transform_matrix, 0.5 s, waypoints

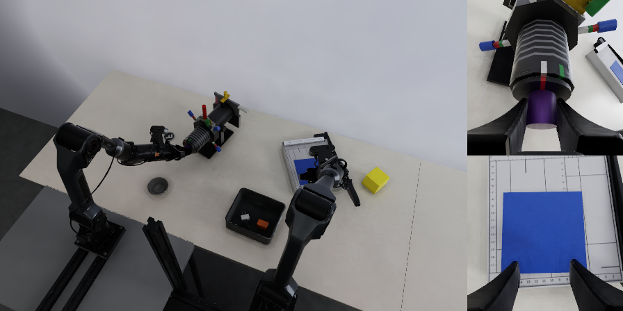R 450 -316 87, 41 21 -89, 47 -88 0, 51. L 372 162 102, 68 -51 -53, -22 -83 51, 28. Camera -275 -278 1154, 54 21 -82, 36 -93 0
right matrix: 0.786 0.466 0.406 0.450 0.414 -0.885 0.214 -0.316 0.460 0.000 -0.888 0.087; gripper: 0.051
left matrix: 0.695 -0.221 0.684 0.372 0.233 -0.831 -0.506 0.162 0.680 0.511 -0.526 0.102; gripper: 0.028

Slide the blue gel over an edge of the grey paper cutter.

right matrix: 0.784 0.472 0.404 0.499 0.415 -0.882 0.225 -0.290 0.463 -0.009 -0.887 0.088; gripper: 0.050
left matrix: 0.683 -0.232 0.692 0.374 0.189 -0.860 -0.474 0.161 0.705 0.455 -0.544 0.103; gripper: 0.000
